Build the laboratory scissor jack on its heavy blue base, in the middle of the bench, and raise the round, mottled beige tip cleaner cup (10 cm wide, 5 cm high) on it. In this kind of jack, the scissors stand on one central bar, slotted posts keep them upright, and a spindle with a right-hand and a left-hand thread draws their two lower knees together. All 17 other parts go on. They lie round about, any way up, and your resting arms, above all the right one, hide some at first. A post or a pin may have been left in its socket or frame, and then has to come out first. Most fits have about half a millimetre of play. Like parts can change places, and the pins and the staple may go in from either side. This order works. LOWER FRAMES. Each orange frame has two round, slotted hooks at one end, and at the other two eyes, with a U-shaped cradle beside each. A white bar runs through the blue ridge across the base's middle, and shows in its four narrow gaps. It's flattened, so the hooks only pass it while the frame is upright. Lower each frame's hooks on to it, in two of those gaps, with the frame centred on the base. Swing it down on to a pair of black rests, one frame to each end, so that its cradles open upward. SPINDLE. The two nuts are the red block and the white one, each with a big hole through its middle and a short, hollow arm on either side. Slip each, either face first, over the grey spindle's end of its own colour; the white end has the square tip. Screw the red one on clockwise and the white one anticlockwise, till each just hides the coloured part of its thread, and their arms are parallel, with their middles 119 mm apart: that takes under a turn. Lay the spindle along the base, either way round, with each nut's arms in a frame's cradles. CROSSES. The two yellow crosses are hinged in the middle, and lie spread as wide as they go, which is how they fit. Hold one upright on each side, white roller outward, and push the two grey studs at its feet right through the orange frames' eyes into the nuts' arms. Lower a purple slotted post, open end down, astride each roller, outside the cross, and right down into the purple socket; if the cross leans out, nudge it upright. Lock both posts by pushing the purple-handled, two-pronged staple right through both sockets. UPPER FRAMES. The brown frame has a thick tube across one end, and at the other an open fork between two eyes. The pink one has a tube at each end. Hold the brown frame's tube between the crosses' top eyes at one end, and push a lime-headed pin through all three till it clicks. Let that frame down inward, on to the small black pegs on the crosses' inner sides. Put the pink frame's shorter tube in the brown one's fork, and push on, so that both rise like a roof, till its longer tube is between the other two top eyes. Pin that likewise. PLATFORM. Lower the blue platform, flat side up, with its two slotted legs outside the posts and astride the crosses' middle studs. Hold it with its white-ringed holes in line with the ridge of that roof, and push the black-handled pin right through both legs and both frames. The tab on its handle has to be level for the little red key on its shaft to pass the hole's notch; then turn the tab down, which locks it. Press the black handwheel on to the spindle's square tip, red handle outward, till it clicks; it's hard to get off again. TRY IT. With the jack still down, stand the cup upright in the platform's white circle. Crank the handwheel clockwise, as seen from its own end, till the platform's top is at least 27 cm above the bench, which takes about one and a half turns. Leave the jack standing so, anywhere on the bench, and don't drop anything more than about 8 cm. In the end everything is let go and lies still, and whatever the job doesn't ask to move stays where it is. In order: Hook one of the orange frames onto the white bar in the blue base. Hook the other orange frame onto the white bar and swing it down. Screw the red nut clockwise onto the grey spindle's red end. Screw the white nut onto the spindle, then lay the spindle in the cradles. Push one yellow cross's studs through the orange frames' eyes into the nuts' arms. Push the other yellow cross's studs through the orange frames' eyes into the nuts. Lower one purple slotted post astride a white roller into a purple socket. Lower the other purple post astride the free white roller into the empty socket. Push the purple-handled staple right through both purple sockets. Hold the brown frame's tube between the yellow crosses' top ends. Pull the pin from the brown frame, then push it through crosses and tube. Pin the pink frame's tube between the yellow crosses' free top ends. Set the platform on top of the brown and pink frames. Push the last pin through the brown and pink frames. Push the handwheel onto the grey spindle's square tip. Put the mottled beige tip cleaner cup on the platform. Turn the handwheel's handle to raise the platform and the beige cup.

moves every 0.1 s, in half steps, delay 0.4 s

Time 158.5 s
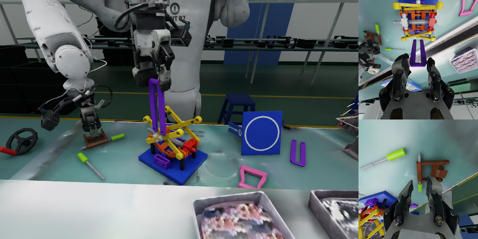C529 R427583375497600504443495582034e394458408 L489531343501600499581499441043e539444401

L502544506
L502526504
L502522504
L502522502
L502524504e508520488
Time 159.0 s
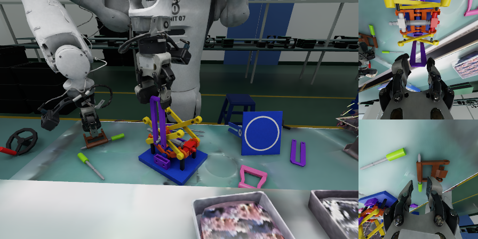C529 R427583375497600504443495582034e394458408 L490542344501600500581499441043e540449398

L502520504e510520488
L500516504
L500514504
L500514502
L502516502
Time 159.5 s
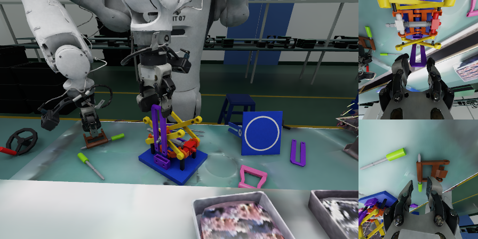C529 R427583375497600504443495582034e394458408 L490547344502600499581498441043e540452397

L502512502
L502506502
Le504510494
Le504510496
hold
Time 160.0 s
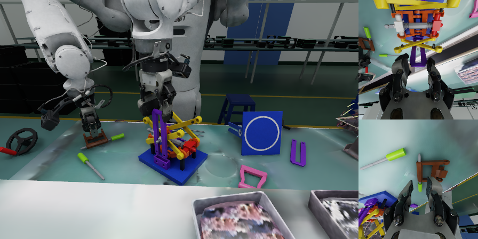C529 R427583375497600504443495582034e394458408 L490549344502600500581499441043e541454396

hold
hold
hold
hold
hold
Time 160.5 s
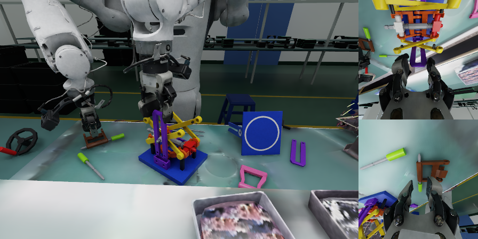C529 R427583375497600504443495582034e394458408 L490550344502600500581498441043e542454395

hold
L498506502
L498510502
L498510502
L498506502
L498510502
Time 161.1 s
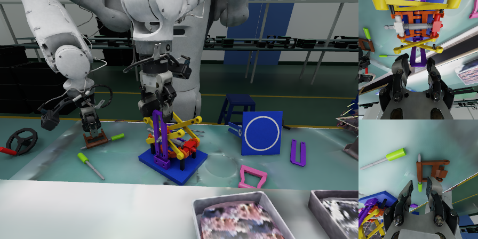C529 R427583375497600504443495582034e394458408 L490550344502600500581498441043e542454395

L498514500
L500514500
L498512500e510514492
L498512500e510516492
L500514500
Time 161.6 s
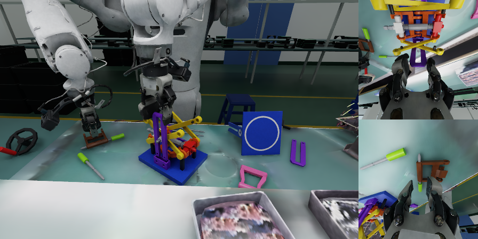C529 R427583375497600504443495582034e394458408 L490552345502600500581498441043e542456395

L500516500
L500512500
L500512500
L500512500
L500514500
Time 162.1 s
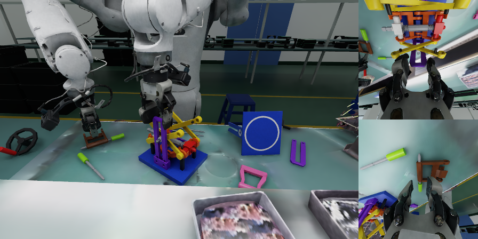C529 R427583375497600504443495582034e394458408 L490555345502600500581498441043e543458393

L498512500
L498508498
L498504500e506508496
L500504500e506508496
L500504502
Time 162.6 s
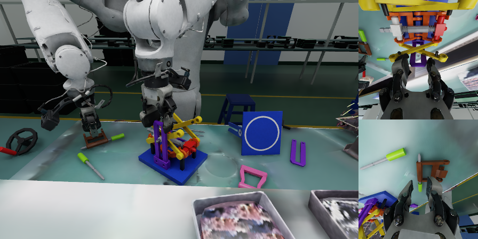C529 R427583375497600504443495582034e394458408 L490558345502600500581499441043e543460393

L500504502
L500504502
L500504502
L500504502
L500504502500502500514
